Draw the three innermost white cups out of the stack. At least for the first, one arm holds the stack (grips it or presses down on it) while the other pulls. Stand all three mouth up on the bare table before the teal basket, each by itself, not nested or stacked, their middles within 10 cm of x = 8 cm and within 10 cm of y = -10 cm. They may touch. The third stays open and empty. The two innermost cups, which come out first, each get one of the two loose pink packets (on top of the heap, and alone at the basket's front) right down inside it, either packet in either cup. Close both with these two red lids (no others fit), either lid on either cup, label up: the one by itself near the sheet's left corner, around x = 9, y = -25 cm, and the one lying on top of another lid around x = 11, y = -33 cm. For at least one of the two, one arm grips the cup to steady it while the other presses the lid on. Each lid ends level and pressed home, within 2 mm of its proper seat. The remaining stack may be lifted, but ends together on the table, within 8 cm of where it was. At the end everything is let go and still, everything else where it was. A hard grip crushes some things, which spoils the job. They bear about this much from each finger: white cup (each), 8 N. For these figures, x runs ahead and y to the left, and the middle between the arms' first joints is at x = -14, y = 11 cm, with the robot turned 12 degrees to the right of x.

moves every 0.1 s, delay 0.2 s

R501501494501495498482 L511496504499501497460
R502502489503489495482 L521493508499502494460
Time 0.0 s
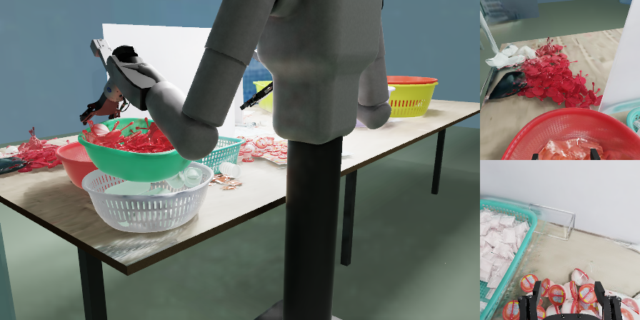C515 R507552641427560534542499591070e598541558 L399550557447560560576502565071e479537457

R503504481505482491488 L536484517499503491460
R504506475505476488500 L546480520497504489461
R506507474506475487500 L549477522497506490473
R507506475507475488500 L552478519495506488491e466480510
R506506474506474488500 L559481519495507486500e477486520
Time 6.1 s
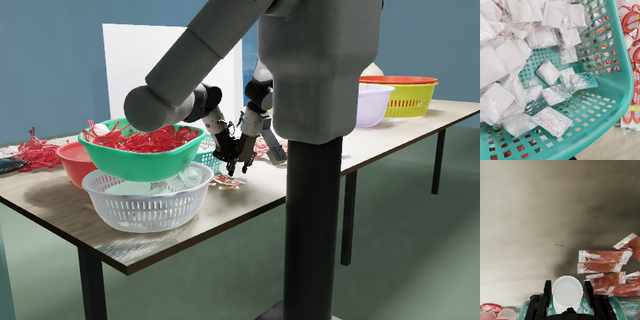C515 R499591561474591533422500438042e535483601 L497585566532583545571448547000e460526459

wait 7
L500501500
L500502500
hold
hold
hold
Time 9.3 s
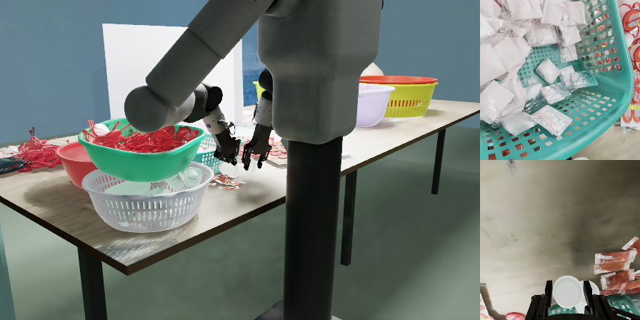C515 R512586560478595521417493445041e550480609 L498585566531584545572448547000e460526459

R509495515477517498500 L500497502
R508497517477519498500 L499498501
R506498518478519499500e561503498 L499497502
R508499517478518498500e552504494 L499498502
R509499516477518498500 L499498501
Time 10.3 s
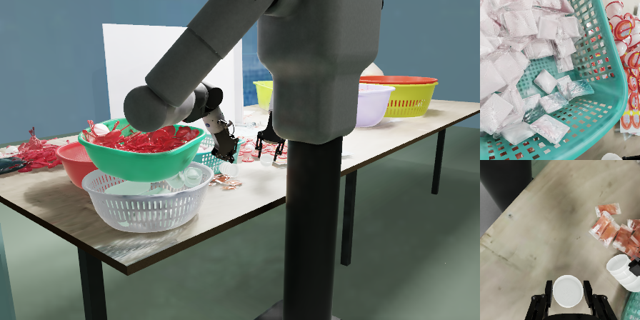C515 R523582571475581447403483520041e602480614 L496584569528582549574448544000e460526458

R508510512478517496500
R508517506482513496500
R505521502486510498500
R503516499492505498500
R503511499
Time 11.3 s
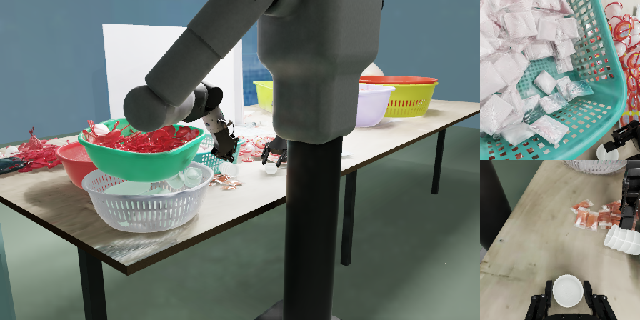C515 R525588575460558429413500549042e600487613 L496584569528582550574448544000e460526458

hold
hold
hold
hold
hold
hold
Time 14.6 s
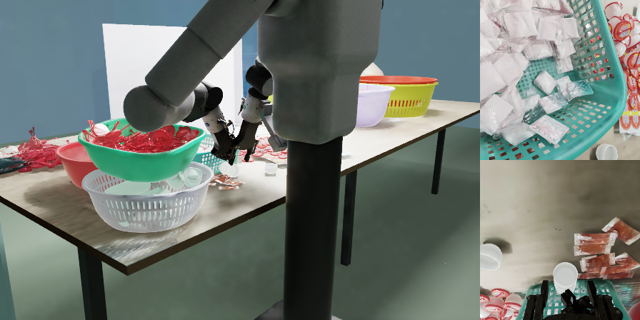C515 R501582559475591534421500439051e538481603 L496584569528582550574448544000e460526458

hold
R497508504 L501502500
R496513507500499500500 L501504501500499500500
R497515507 L501505500
R499510505e495495497 L502504500
R500508504500499500500e494493496 L502503500
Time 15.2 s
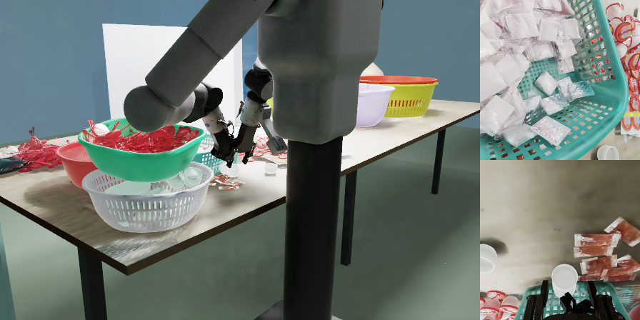C515 R499585561474590534421500438051e538482603 L495584569528582550574449544000e460526458

R497506505 L502503500
R498507505 L502503500
R498506503 L501503500
R500504501 L501502500
R500505501 L501501500
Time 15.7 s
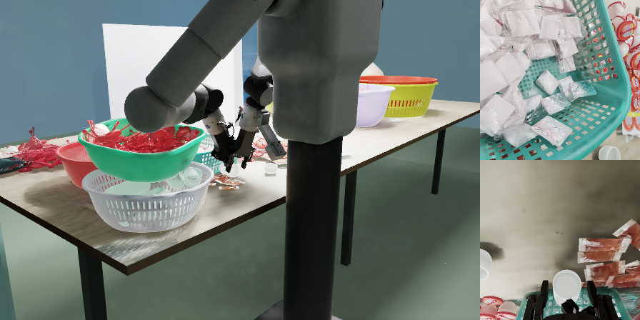C515 R498589563473590533422500438051e537481602 L496585569528582550573448544000e461526458

R499506501 L502501500
R499507502 L502501500
R500504501
R501502500500500499495
R501501499500500499495
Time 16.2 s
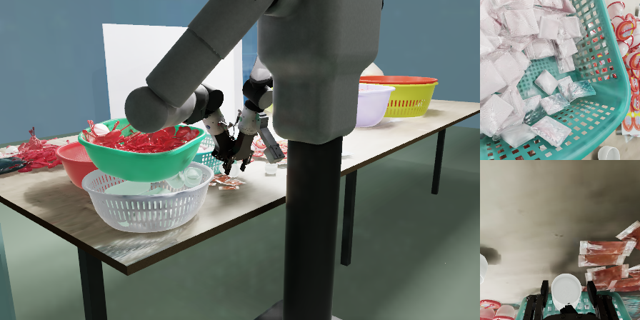C515 R497591564473590533422500438051e537482602 L496585569528582550573448544000e461526458

R501501499500500500495
R501501499499500500495
R501501499499500500495
R501500500500500500495
R500500499500500500495
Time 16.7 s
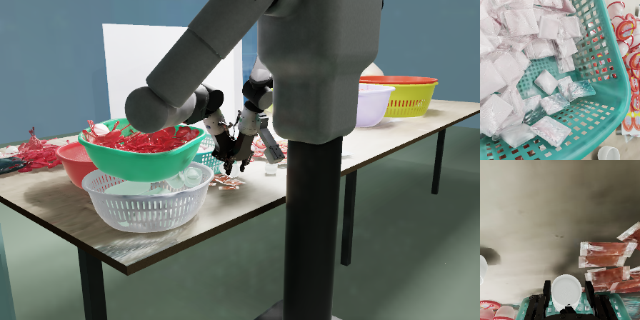C515 R497591564473590533422500437045e537483602 L496586569528582550573448544000e461526458

hold
hold
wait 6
R502500497
R505500494
R507499491
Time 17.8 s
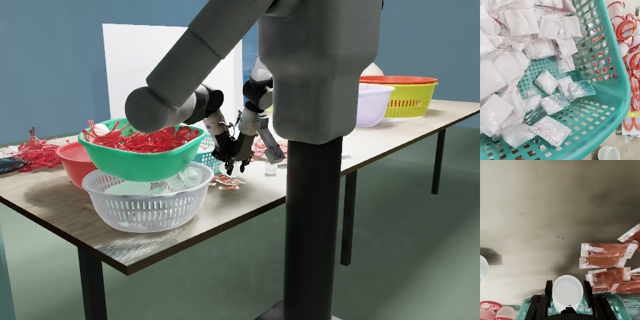C515 R498591564474591533422500438041e537483602 L496586569528582550573448544000e461526458

R508500491
R509500492
R510501493
R513497499498501499500
R516493505495503498500
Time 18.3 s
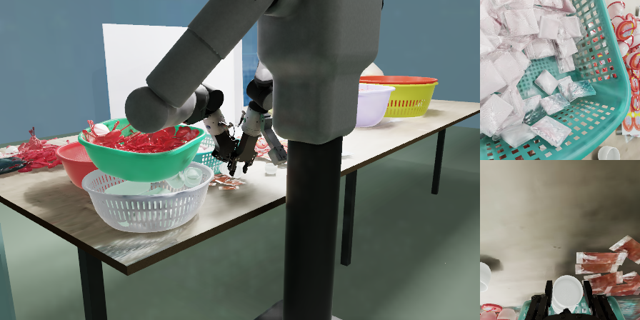C515 R500591559473590533422499438041e538483602 L496586569528582550573448544000e461526458

R521487514492506498500 L499497500
R524482517490508499500e546482530 L499494500
R521486514486512498500 L495493505505499504500
R514491509482514498500 L491492511510499508500
R508494506479517499500 L498495506506500504500
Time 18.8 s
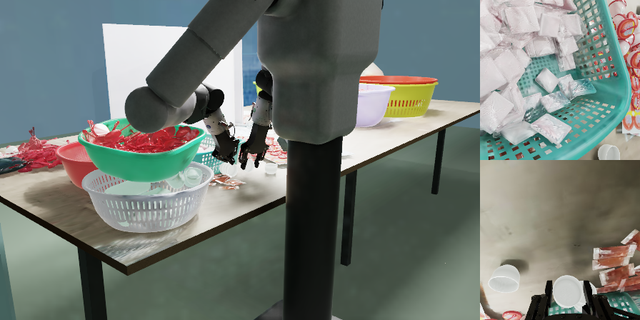C515 R511586562479596519416492447041e553480610 L495585570525582552574450544000e461526458

R507496505477518498500e565507512 L501497502
R507498505477518497500e559508506 L500497502
R507499505477519497500 L500497502
R506499504477518498500 L500497502
R506500504477518498500 L499496502
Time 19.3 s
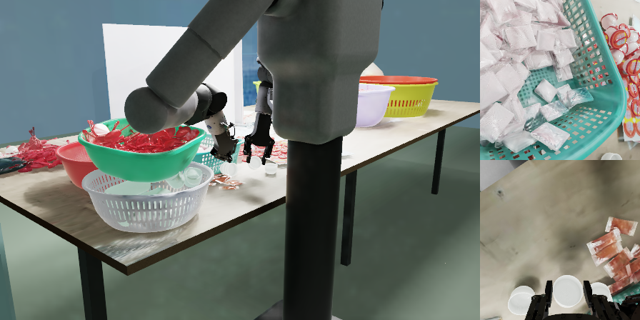C515 R514583561482597482404479481041e581481616 L494584571522580556576451542000e461526457

R506501504477518497500 L499497502
R506501504477517497500 L499498502
R506502504477517497500
R506503504477517497500
R507506504478517497500
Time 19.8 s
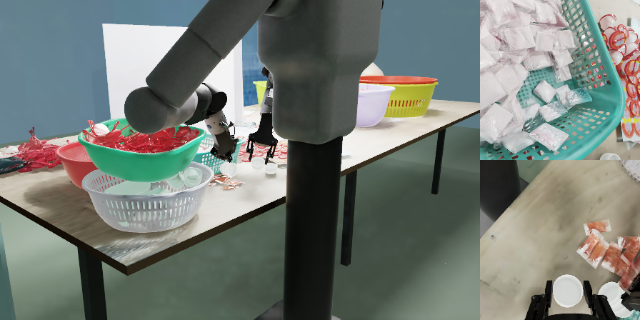C515 R515582560474581448404482520041e595484615 L494584571522580556576450541000e461526457

R509508503478517496500
R508514502481513497500
R506520502486510497500e499519496
R505516500492505498500e498515497
R504509499
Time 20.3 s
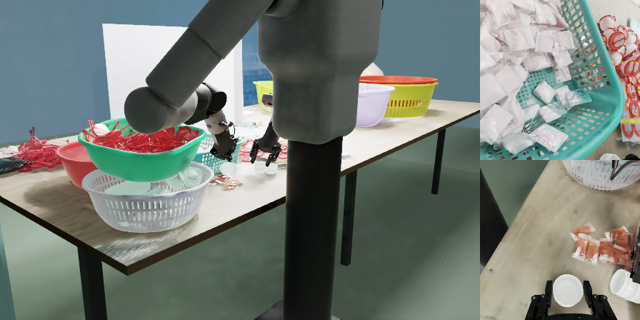C515 R517586561460560430412498548041e599488613 L494584571522580556576450541000e461526457

R501503499
hold
R501500500500500499512
R501500500500500499512
R501499500500500500508
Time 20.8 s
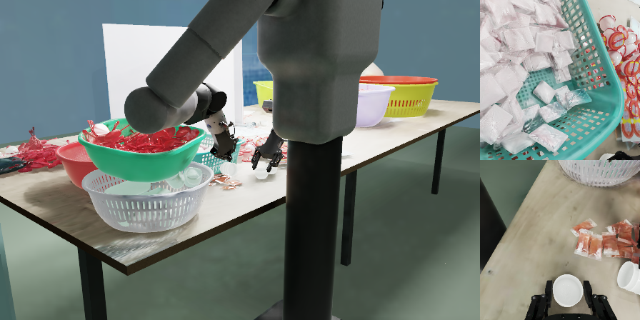C515 R517588561460559429413500549044e598491612 L494584571522580556576450541000e461526457

hold
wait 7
R500493500502498500500
R500487500505496500500
R496483502510493502500
R494481503514490502500
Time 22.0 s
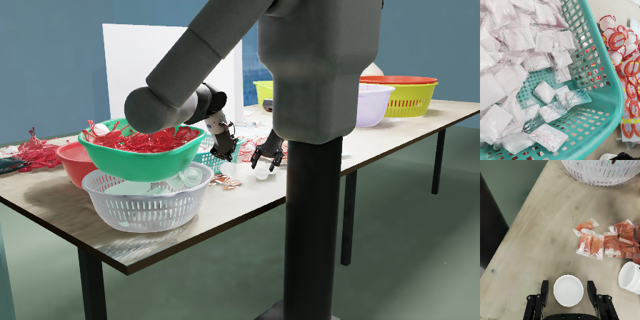C515 R518586561463561430412499547051e599489613 L494584571522580556576450541000e461526457

R492486503519487503500
R491492503522485504500
R492494501522485503500
R491494501523484503500
R491495500522483503500
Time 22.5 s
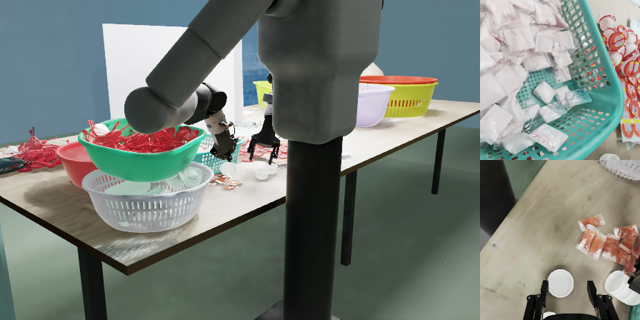C515 R516582563474580447404485525051e599484614 L494584571522580556576450541000e461526457

R492496499522483502500
R493498499522484502500e475504503
R492497498522483502500e473505502
R493498497522483502500
R492498496522483502500
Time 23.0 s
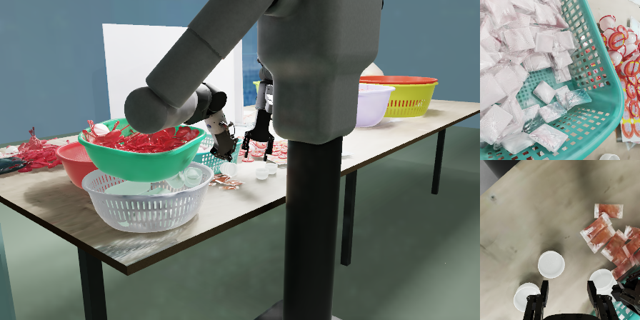C515 R513581567482596480403479487051e588483616 L494584571522580556576450541000e461526457

R494499496522483501500
R494499496522483501500
R486501492521483501500
R478502488521484501500
R474503485516487501500
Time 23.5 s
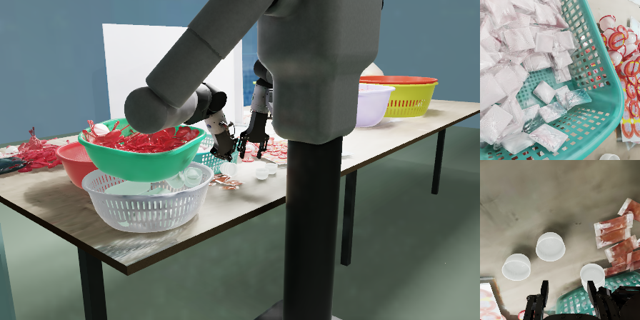C515 R509581568479596517412490453051e566483615 L494584571522580556576450541000e461526457

R475504482511490501500e439489470
R485502490506495501500e462487480
R493499498503497501500
hold
hold
